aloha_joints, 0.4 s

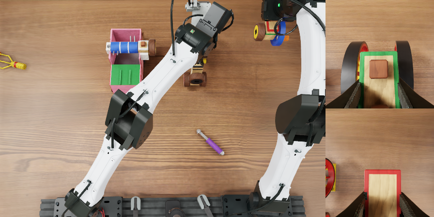R joints -4 126 134 -68 -2 -2, 528 -290 247, 50 -1 -86, -4 -100 -1, 31. L joints -40 146 142 -50 -23 -30, 525 -88 153, 67 -4 -74, -2 -100 3, 31. Camera 20 23 905, 32 0 -95, -2 -100 -1
[-0.690, 2.540, 2.474, -0.874, -0.398, -0.532, 0.34, -0.073, 2.195, 2.346, -1.193, -0.040, -0.039, 0.34]

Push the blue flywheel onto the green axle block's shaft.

[-0.685, 2.557, 2.518, -0.906, -0.406, -0.530, 0.00, -0.073, 2.195, 2.346, -1.193, -0.040, -0.039, 0.00]
